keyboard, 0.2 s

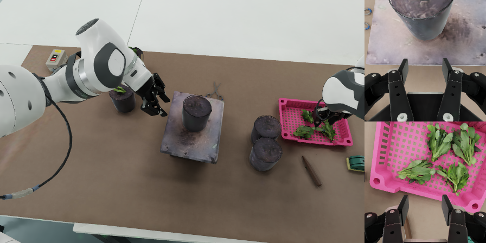R 479 752 485, -2 100 5, 99 2 13, 50. L -62 693 511, 49 87 -7, -14 0 -99, 56. Camera 864, -1 84 55, 100 1 0

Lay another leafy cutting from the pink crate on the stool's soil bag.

R> d4 f2 w21 e1
